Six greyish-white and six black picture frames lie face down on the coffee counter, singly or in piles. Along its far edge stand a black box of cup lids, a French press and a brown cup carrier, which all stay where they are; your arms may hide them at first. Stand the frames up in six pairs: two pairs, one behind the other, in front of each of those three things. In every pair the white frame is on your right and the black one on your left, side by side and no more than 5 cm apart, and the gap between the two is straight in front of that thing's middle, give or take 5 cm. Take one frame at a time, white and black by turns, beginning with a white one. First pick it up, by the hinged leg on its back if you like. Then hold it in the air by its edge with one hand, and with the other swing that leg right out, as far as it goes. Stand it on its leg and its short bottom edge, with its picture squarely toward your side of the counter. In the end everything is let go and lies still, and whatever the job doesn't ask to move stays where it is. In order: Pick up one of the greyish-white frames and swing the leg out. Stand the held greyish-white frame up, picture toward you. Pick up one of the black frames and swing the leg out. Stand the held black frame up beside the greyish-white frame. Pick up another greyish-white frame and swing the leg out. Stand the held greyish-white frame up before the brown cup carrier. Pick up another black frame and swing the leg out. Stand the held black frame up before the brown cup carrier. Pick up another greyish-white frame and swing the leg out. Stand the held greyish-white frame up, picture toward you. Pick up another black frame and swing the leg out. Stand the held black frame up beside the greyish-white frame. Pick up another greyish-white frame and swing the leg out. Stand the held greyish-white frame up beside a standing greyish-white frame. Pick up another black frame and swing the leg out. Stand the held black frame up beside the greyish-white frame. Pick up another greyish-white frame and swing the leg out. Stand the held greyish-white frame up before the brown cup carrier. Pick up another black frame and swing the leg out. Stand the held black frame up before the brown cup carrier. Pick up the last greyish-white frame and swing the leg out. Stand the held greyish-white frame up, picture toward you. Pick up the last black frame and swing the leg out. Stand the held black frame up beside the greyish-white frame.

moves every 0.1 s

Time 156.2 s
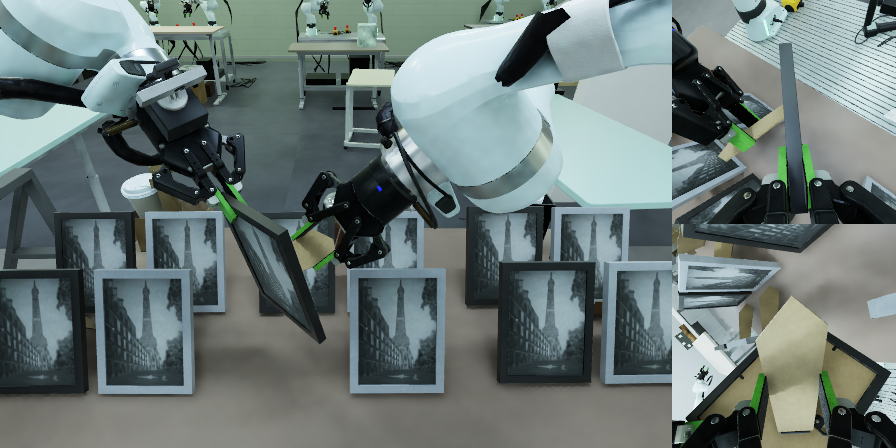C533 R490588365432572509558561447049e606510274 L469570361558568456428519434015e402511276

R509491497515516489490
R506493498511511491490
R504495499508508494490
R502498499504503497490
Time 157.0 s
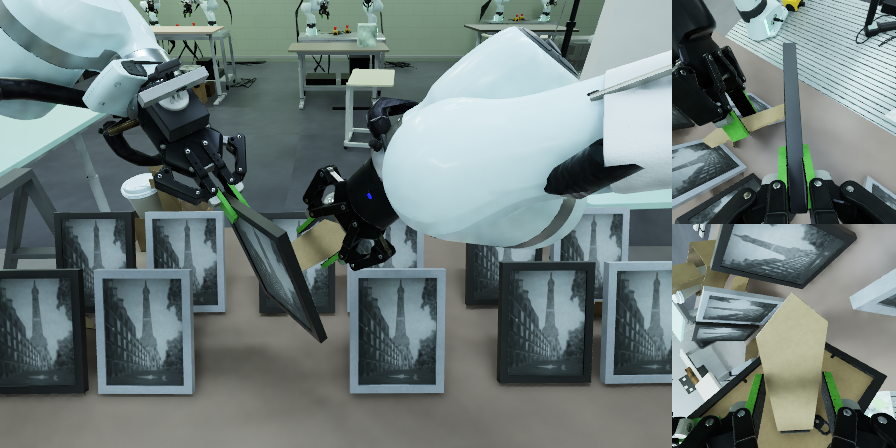C533 R493585364443576530557563448060e608510264 L469571361559568456428519433015e402511276

R510493501500500500516
R524488503499500499507 L498501500498498501490
R534484503 L497503501496495503490
R550484503500498498500 L496510506490486507490
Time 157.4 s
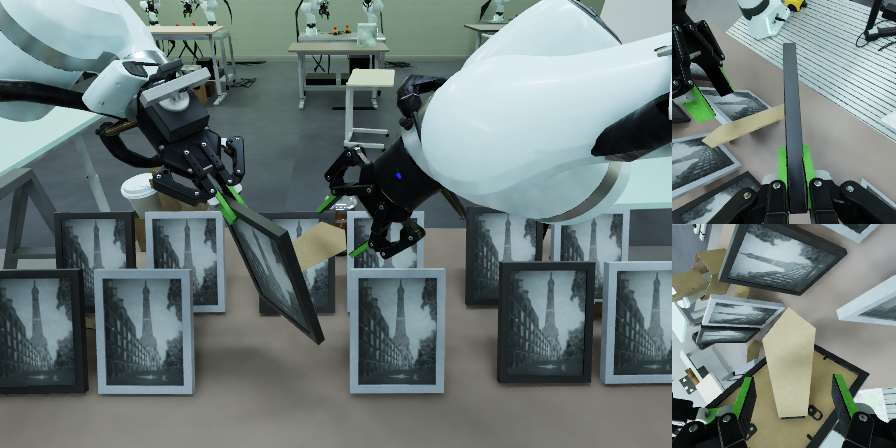C533 R503580366443577529558563448071e612511259 L469572361559568457432513428015e402511277

R558487501500496498500 L496516509485480510490
R566491501500495497500 L499527511480474512490
R568490501500495496500 L502533512477470514490
R570489500500495495500 L507540510477470513490
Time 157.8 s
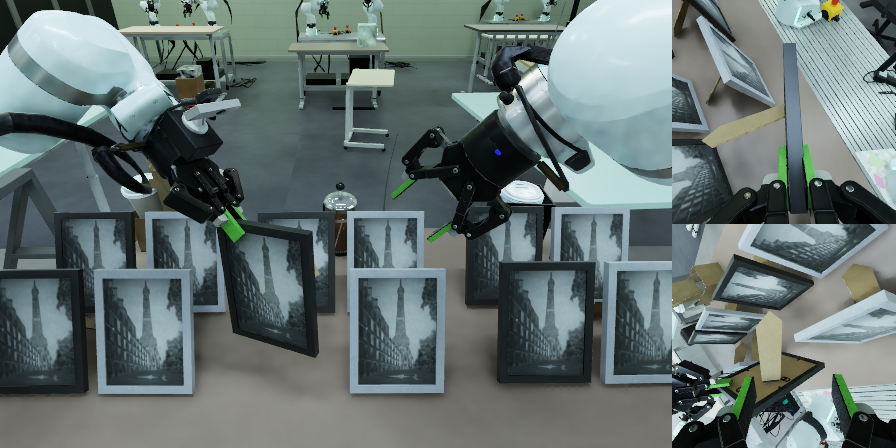C533 R530575367445579526564560452071e621514247 L468583366563567460467477409015e404511279

R569487499500495495500 L510543507478472512490
R567488496499495497500 L510542505482478509490
R565490494499495497500 L509538505486483507490
R552493494500496497500 L505526504492490504490
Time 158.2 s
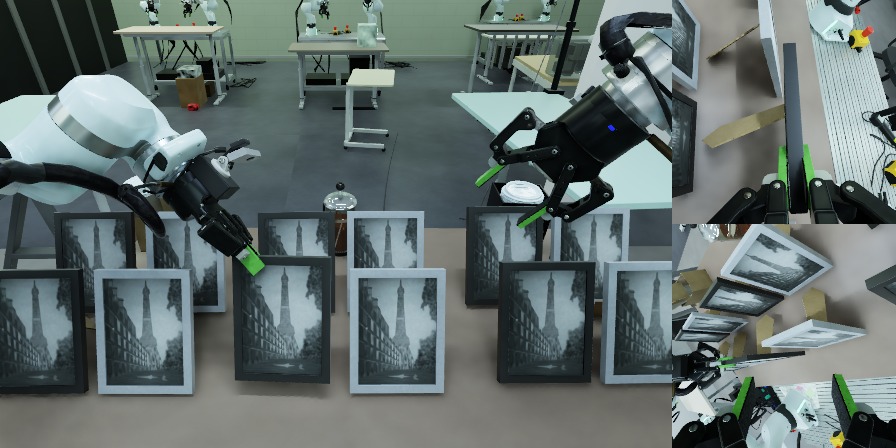C533 R557569366447582523570557456071e627518238 L472600368566565463498452412015e408511284

R540494495500498498500 L502518504497496502490
R520499497 L500508502
R510501499 L499504502
R502502500
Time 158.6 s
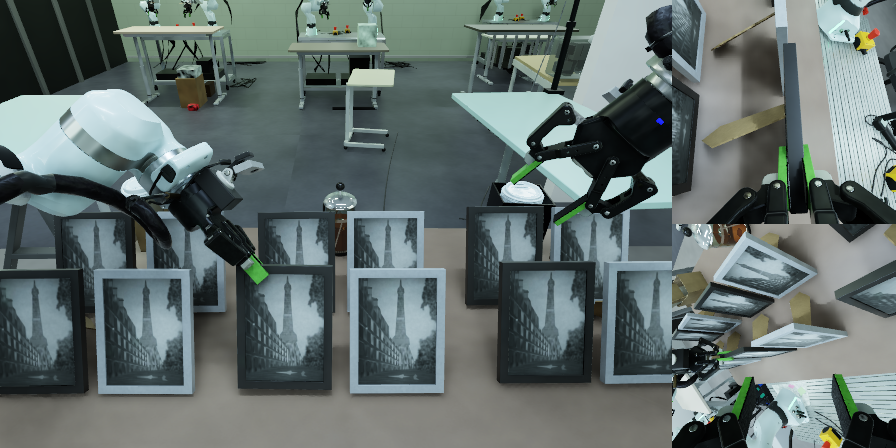C533 R565568365448582522571556457071e628520235 L472604369566565464501451413015e409511286

hold
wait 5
R507500500 L500501499
R514500500 L501503499499499500490
R527499499 L501505499498498500490
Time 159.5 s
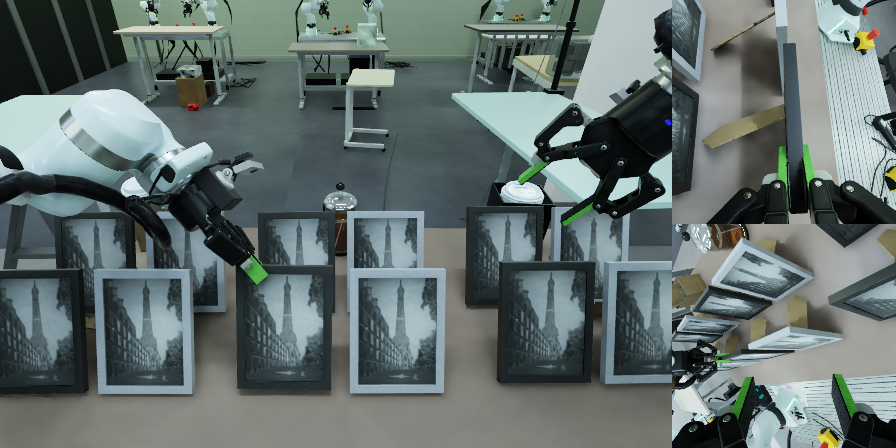C533 R569569365448583522571556457071e629520234 L472604369566565463501450414015e410512286

R535499498 L502506500498498500490
R532500498 L501504501498498500490
R524501498 L501503500
R510501499 L501501500500499500528
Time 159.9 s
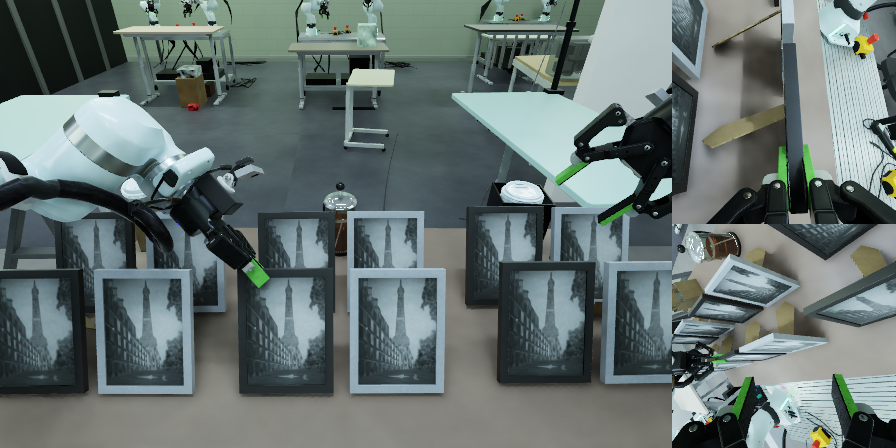C533 R580569365448582522571556457071e630521233 L472606369567564463503448415015e410512287

R504500499 L501500499500500500528
L496496502500500500528
L491492504500500501518
L480482508500499502507
